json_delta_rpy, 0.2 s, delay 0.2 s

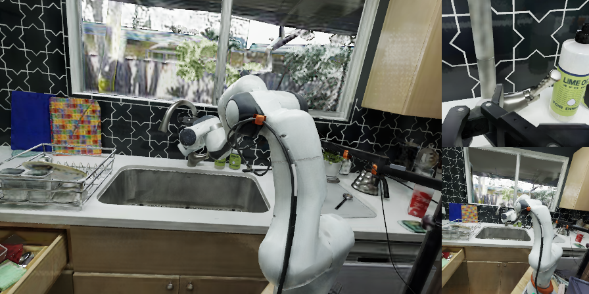R 701 -412 181, 49 -82 -28, -86 -51 0, 87. Camera -100 486 513, 58 -76 -28, -77 -63 11

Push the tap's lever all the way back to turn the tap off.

{"arm": {"position": {"x": -0.4, "y": -0.1, "z": 0.0}, "grip": 1.00}}
